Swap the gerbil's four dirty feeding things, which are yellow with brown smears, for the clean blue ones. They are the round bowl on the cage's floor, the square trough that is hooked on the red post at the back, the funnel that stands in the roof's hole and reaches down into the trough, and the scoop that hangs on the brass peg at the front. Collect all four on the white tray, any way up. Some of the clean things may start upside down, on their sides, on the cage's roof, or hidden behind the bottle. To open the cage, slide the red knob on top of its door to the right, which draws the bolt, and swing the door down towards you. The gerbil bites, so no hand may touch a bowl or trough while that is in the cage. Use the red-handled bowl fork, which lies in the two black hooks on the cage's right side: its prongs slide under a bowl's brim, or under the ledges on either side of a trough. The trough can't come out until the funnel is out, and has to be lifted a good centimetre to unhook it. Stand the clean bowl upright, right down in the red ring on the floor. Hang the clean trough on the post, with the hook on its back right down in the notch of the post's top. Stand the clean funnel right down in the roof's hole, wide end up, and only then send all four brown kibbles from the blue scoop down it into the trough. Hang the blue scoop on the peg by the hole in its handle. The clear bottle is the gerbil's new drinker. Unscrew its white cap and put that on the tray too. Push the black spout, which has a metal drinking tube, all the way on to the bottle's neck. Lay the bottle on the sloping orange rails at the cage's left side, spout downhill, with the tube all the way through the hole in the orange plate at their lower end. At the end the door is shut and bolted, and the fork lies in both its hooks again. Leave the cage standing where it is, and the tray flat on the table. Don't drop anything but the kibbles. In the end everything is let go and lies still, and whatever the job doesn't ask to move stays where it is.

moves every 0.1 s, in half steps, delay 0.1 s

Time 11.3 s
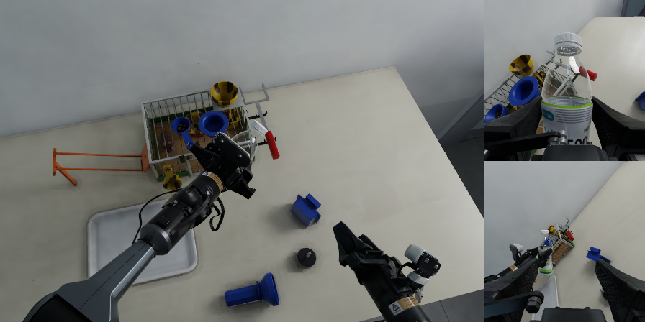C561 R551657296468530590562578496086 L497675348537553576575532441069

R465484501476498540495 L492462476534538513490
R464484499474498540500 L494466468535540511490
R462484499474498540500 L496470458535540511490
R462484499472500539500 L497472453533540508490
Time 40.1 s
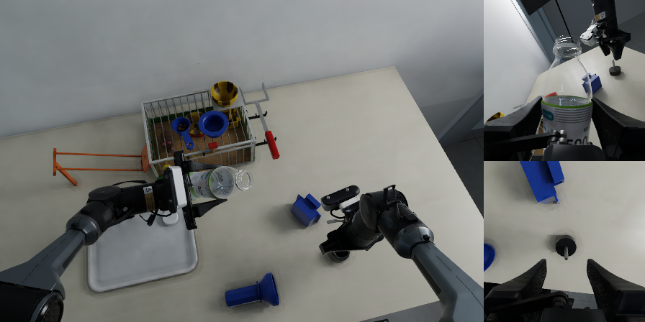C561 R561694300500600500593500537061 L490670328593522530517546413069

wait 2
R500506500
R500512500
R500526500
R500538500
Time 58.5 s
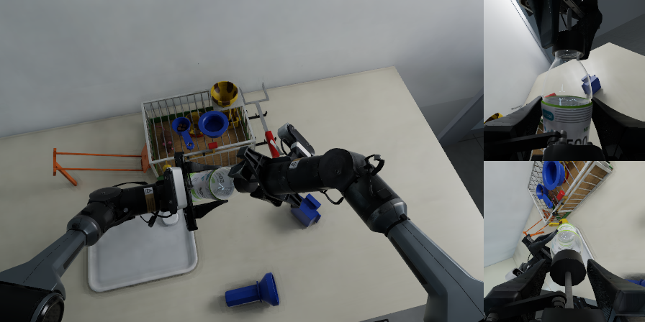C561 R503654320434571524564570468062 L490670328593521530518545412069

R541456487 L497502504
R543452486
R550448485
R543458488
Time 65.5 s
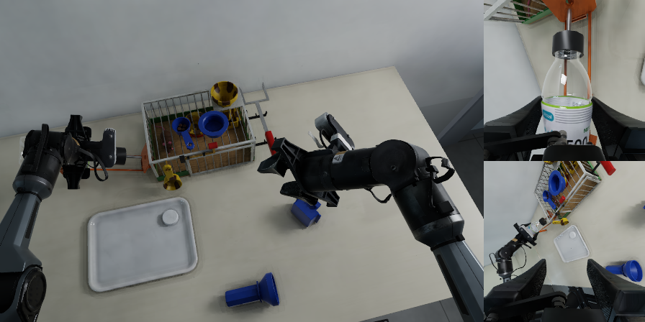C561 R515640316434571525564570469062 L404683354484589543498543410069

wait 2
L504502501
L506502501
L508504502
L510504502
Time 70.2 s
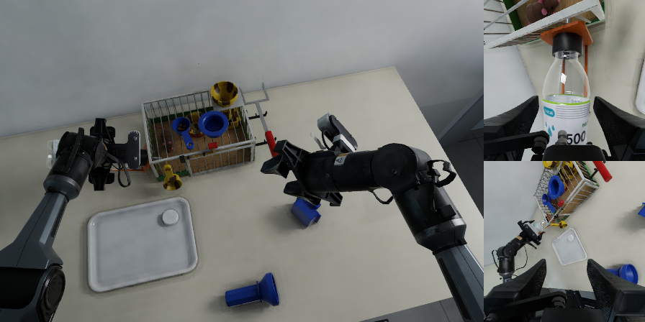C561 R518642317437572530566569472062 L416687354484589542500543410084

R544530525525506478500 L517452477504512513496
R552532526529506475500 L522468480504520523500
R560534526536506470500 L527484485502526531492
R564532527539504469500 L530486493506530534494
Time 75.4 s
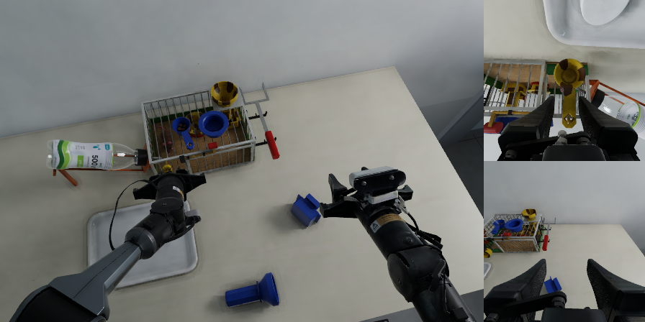C561 R553652324482547587598499521062 L456693347481567572403500475039

L494514509
L495512505
L495510505
L495510505498498500469
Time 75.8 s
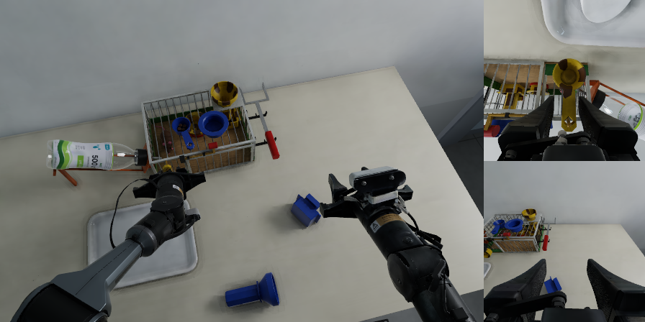C561 R553652324482547587598499521062 L455693348481567572403500475039

L495510505498498500469
L497508504498498500483
L502506502500500500490
L502504500500500500490
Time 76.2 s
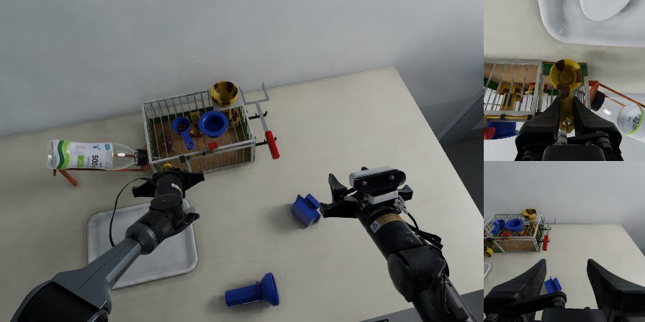C561 R553652324482547587598499521062 L455694348481567571404500474018

L500504498500500500490
L501502496
L501500496
L503498484
L505496474
L505496472
L506494471
L505496472
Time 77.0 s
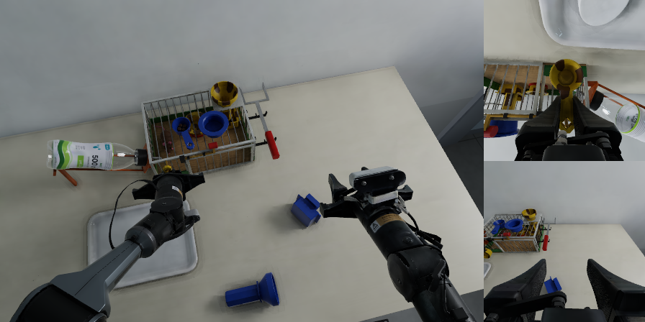C561 R553652324482547587598499521062 L455694347481567571403500474018

L506496471
L505496472
L505496474
L502490478
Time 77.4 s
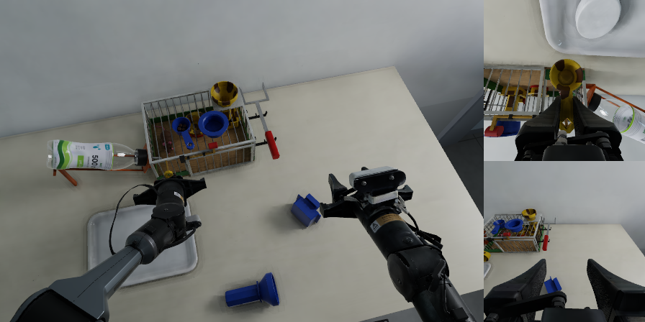C561 R553652324482547587598499521062 L456695343481568571403500474018

L499482484
L498478489
L495478493
L494480497
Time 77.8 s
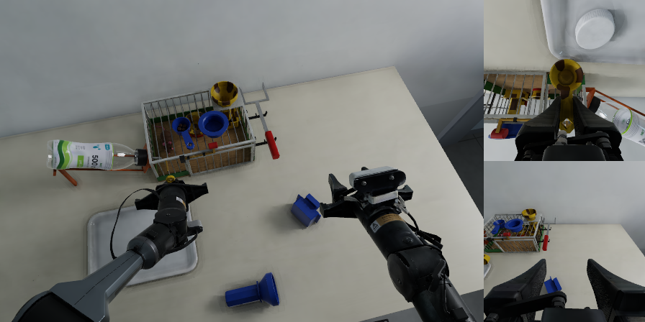C561 R553652324482547587598499521062 L457695341481569570403500475018

L494480497
L494482497
L494482497
L494484499
L496490499
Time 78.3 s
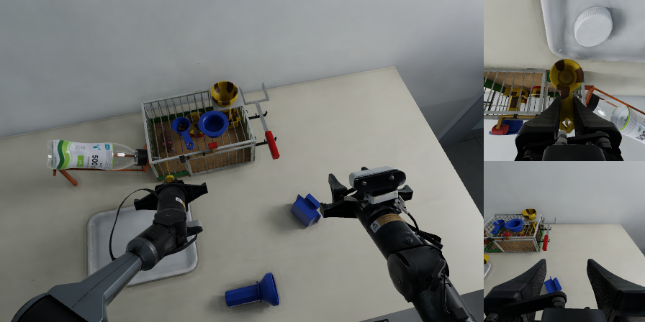C561 R553652324482547587598499521062 L457693340481568571403500474018

L498496500
hold
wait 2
L502496490497498495490
L504494478496498491490
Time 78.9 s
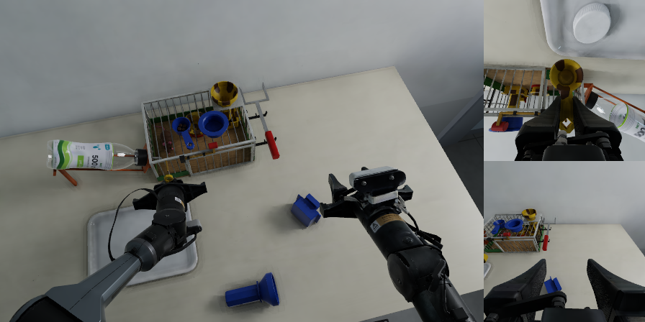C561 R553652324482547587598499521062 L456692340480568571404500474018

L500486457492492480490
L499482443490488469490
L489482439488482465490
L481484441487476461490
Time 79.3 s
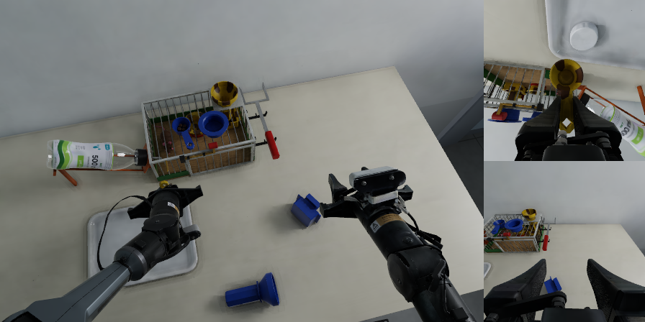C561 R553652324482547587598499521062 L455689333483572568406509467018

L469490447486470465490
L460492452486468465490
L457498457486466469490
L457500459486464469490
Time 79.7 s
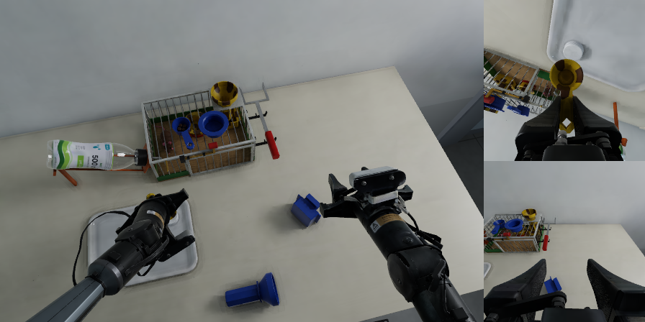C561 R553652324482547587598499521062 L449686323487580559418525448018

L457504461485462471490
L457508461485462473490
L458510463485462473490
L462512464483462472490
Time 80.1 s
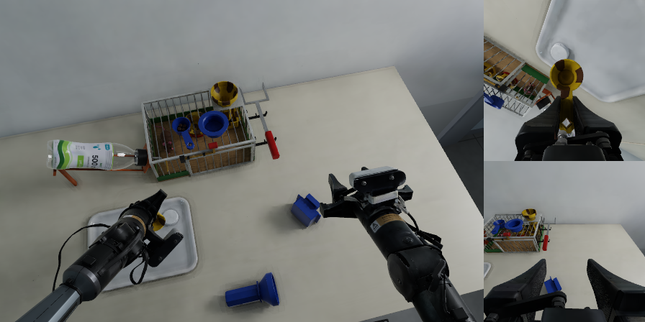C561 R553652324482547587598499521062 L442687317486585551433530432018

L468514465483464472490
L472514466483464470490
L475516469483464470490
L479516472481464470490
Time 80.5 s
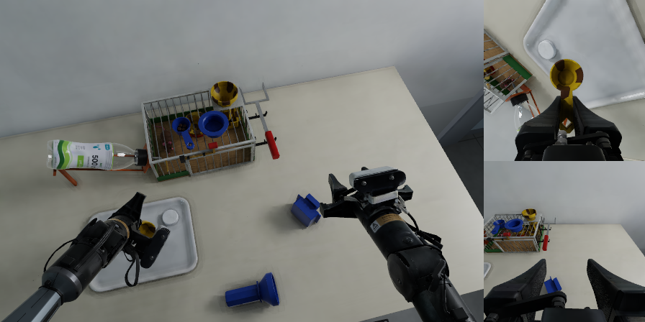C561 R553652324482547587598499521062 L435689311489591540454531417018

L484516475482466468490
L490516478482466468490
L495516485484466466490
L498516487484466466490
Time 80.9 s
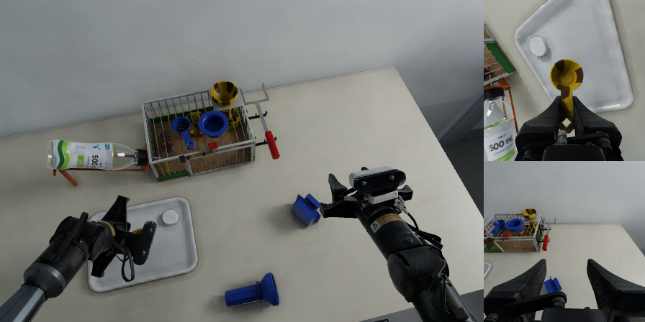C561 R553652324482547587598499521062 L432692306497596528476527407018

L501516496484468464490
L504518501484468464490
L506520511485468462490
L507522518487468463490
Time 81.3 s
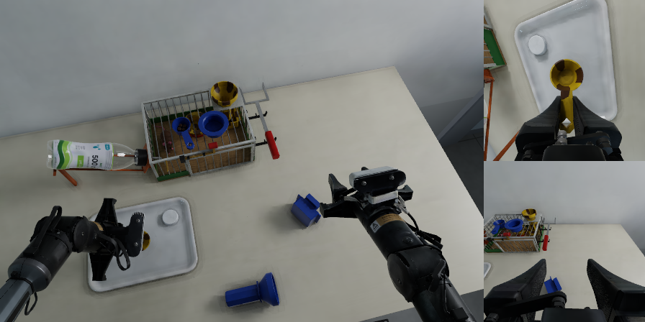C561 R553652324482547587598499521062 L431694303510597520499521402018

L507522526489468461490
L507522530489470461490
L505524540491468462490
L502524541493470464490
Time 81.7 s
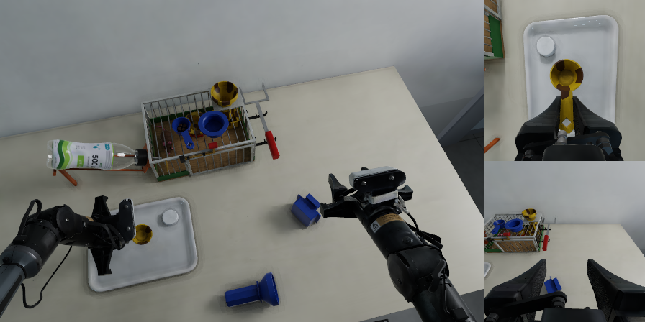C561 R553652324482547587598499521062 L432697306525595517521512403018

L501518535495478473490
L500516533498482479490
L500514531497484481490
L499514528497486483490
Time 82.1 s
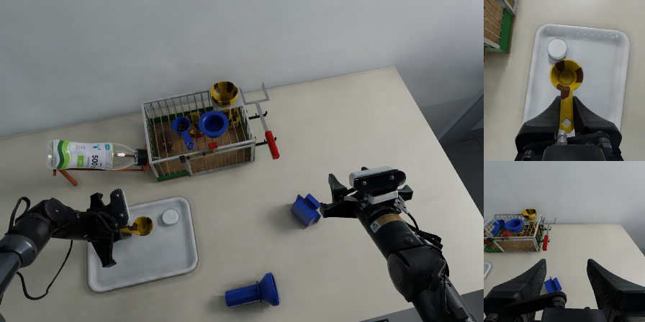C561 R553652324482547587598499521062 L432701310536592518534505406018

L499514526499486484490
L497512524499488485490
L497512524500490488490
L495512526500490488490
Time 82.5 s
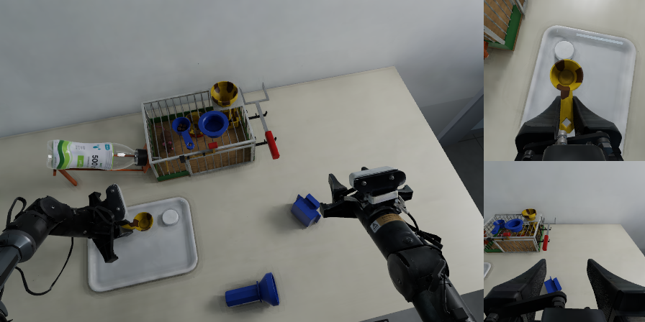C561 R553652324482547587598499521062 L431703312541589519540501409018

L497512524500490490490
L499508518502492492490
L499506514501496494490
L498504512
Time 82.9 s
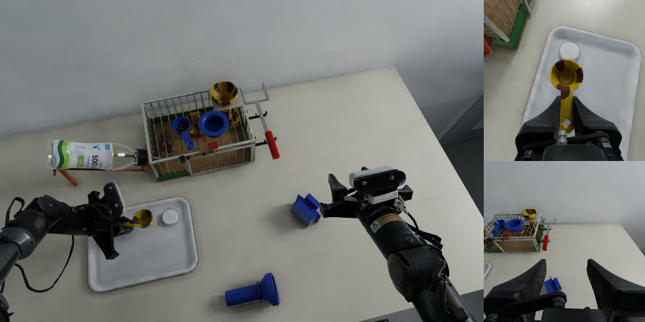C561 R553652324482547587598499521062 L431704314543588520543499410018

L498504512
L498504512
L500504512
L498502508
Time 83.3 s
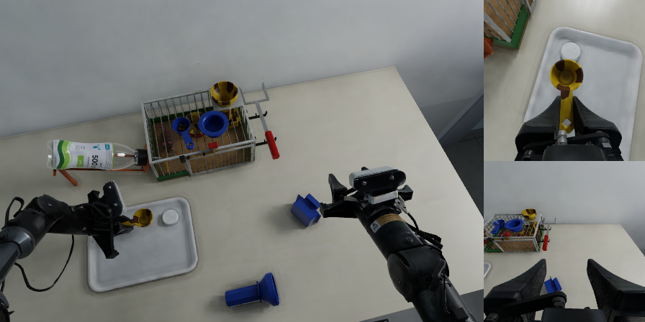C561 R553652324482547587598499521062 L431704314544587520544499410018

L499500504
L500500502
hold
hold
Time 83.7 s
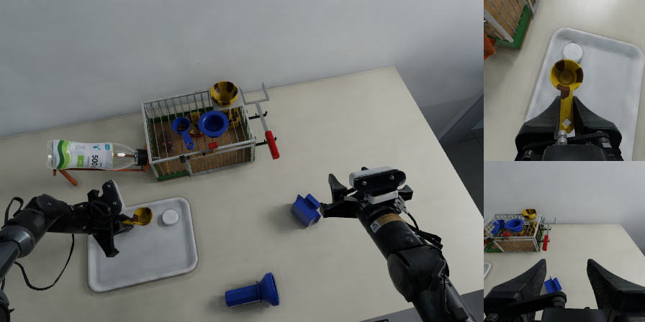C561 R553652324482547587598499521062 L431704315545587521544499410018

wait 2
L500506500
L500514500
L500522500
L500524500
L500524500
